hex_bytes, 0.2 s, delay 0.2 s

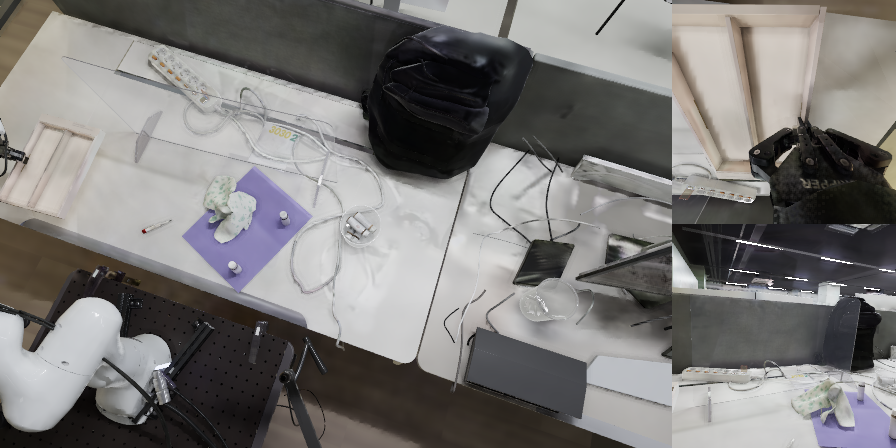R -935 1133 562, 1 99 15, -96 -3 26, 6. Camera 1243, 0 95 30, 100 0 0

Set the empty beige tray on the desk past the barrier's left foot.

8138158A5800800800FF6
